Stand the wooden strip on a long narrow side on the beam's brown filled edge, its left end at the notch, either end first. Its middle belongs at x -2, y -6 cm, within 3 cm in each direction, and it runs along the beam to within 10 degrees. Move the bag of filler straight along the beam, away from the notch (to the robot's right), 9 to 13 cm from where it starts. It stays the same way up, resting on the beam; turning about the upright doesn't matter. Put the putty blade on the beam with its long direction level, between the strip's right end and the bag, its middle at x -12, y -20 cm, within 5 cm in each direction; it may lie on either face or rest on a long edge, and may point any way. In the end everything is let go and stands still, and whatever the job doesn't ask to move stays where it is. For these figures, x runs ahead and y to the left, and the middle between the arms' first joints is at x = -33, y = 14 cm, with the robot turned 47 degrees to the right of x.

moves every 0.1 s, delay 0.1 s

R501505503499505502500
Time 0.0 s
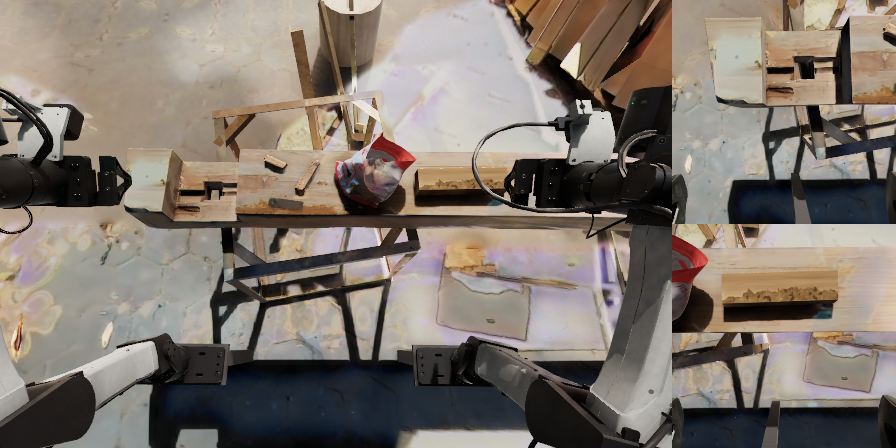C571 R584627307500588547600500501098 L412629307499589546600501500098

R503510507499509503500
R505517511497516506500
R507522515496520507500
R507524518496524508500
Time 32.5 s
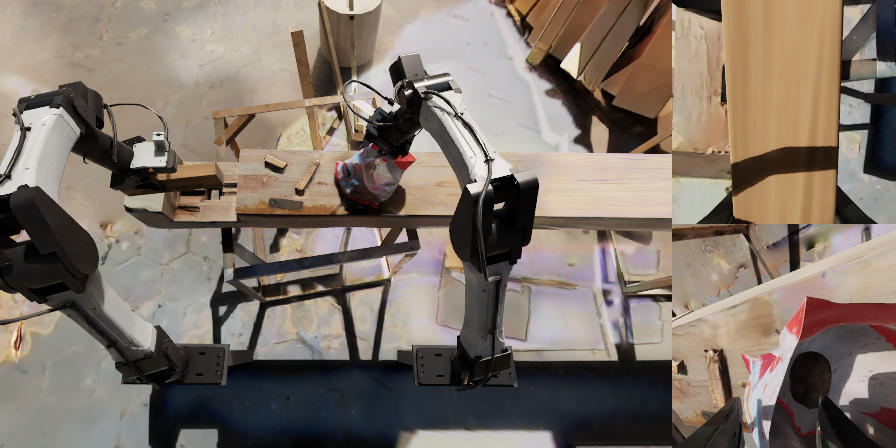C571 R524684354458590509583542463039 L411681331534594502510498400031

R498499504
R498500504
R499500504
R499500504
R498500504
R498500504
R499500504
R499500504
R499500503
R499500503
R499500503
R499500503
R499500503
R499500503
R499500503
R499500503
R499500502
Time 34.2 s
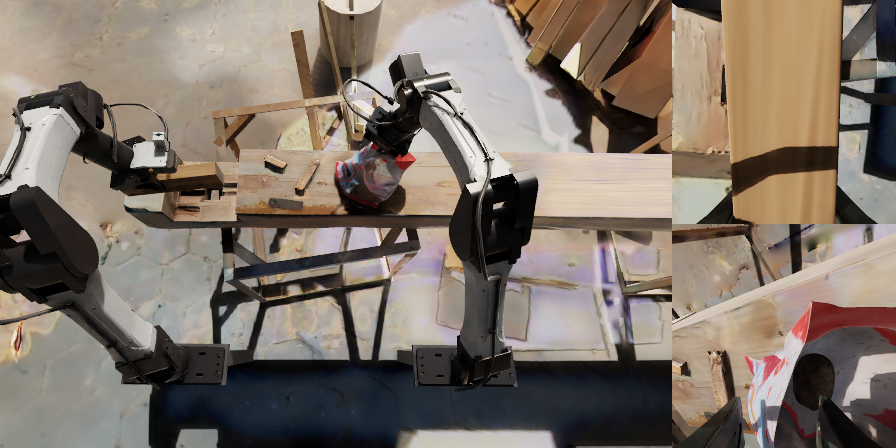C571 R524684354458590509582542462039 L411681331534594502510498400031

hold
hold
hold
R500499501500500500461
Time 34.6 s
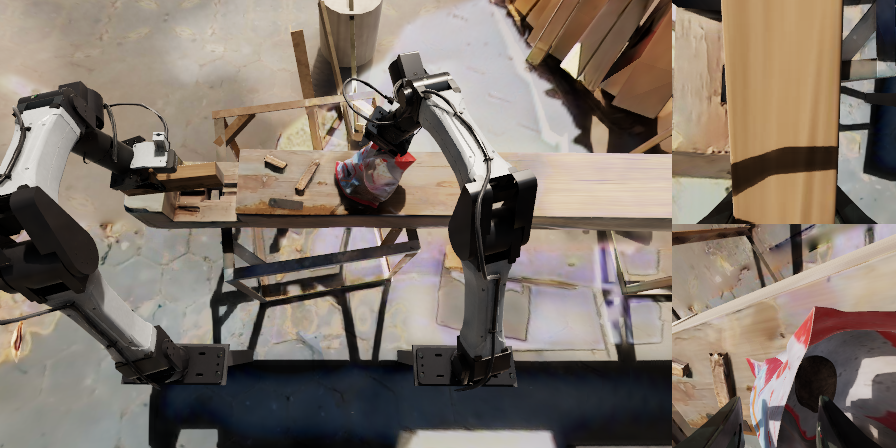C571 R524684355458590509582542462039 L411681331534594502510498400031

R500499500500500500461
R500499500500500500485
R502501500500500499492
R502500500500500499492
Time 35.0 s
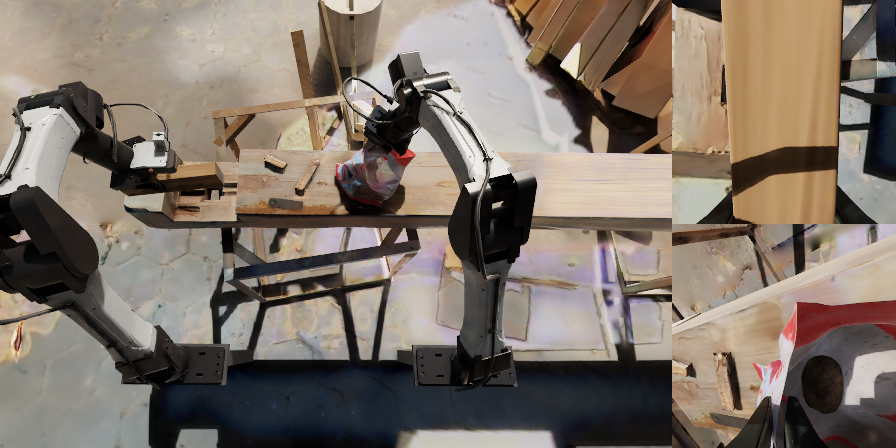C571 R523683355457590510581543461009 L411681331534594502510498400031

R502500500500500499492
R506489499
R510478498
R525475497
R537478495
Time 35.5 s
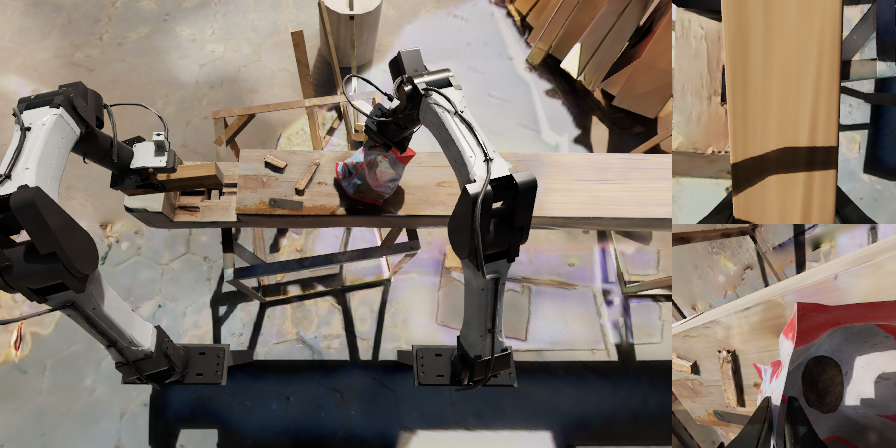C571 R524680356457590510581544462009 L411681331534594502510498400031

R538485493
R543484493
R541482492
R534481491502497501492
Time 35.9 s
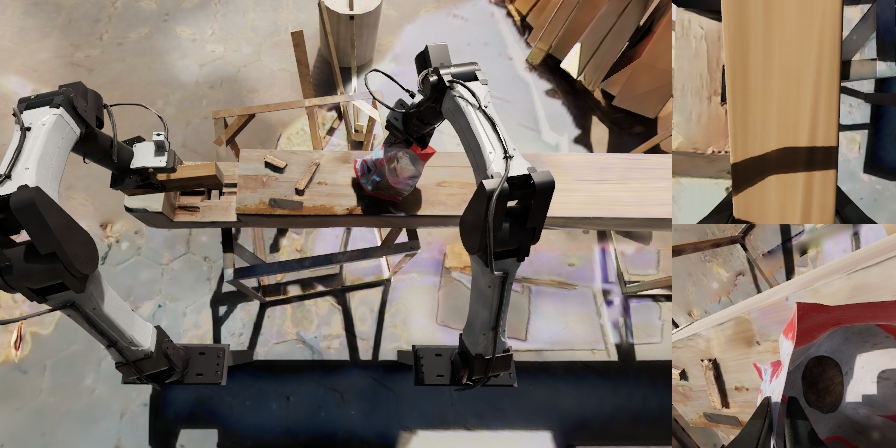C571 R537680357459591509581541458009 L411681331534594502510498400031

R530483490502496501492
R528484490502496501492
R525485489502496501492
R518490489502497501492
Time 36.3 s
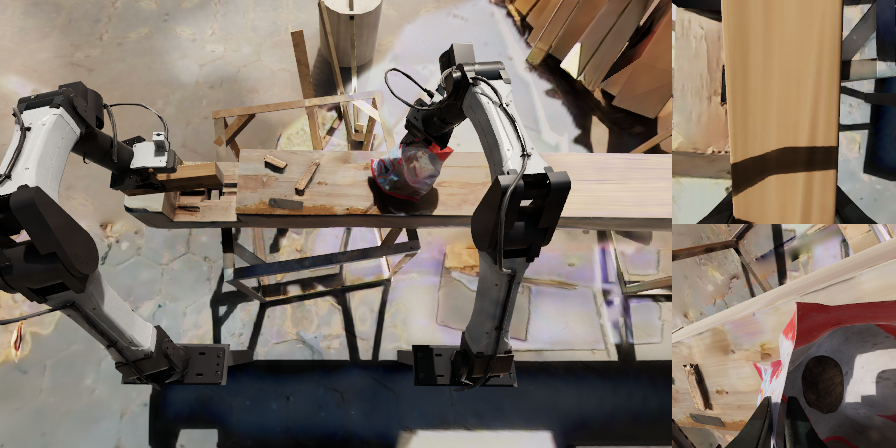C571 R547681357458590509581541459009 L411681331534594502510498400031

R511494489502497501492
R505492491502497501492
R502490495504497502492
R502490496504498501492
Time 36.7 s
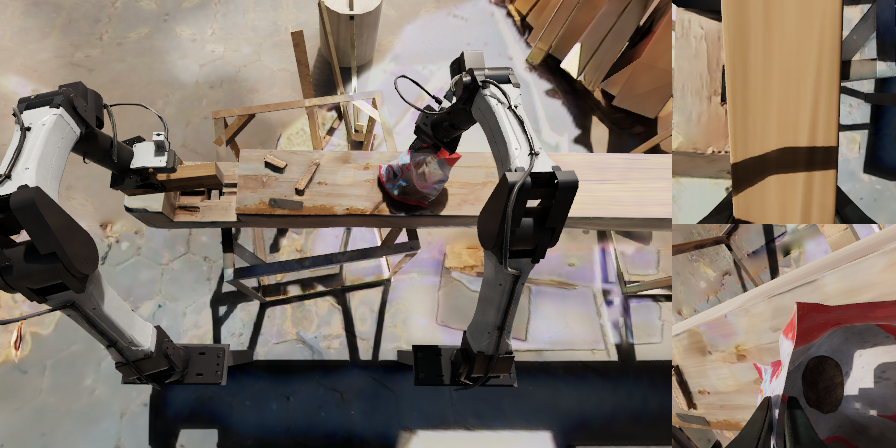C571 R550684355458591507581541458009 L411681331534594502510498400031

R501491496504498501492
R502494496503498500492
R502497496503498500492
R502499496
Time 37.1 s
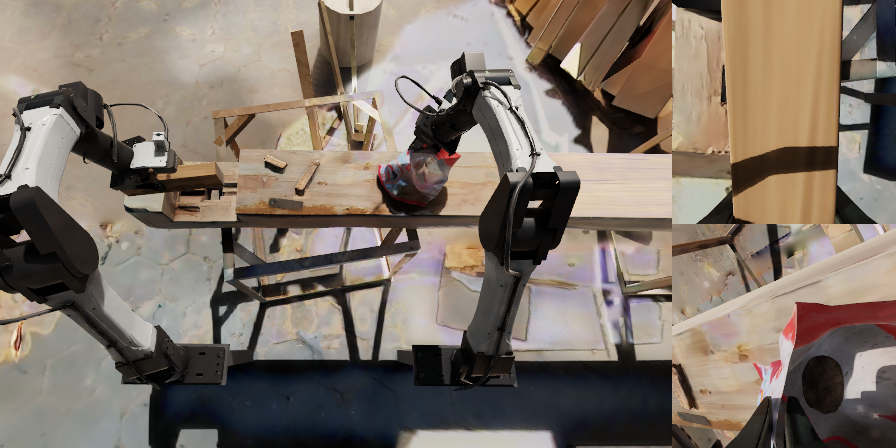C571 R550684355457590508581542459009 L411681331534594502510498400031

R502499496
R502498497
R502498497
R503498496
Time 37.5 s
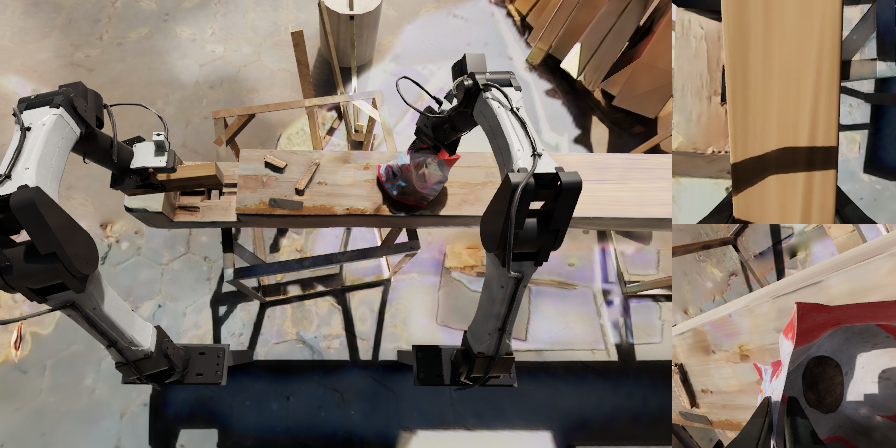C571 R550684355456589509580543459008 L411681331534594502510498400031

R503498496
R503498496
R503498496
R503498496
R503498497
R503499497
R503499497
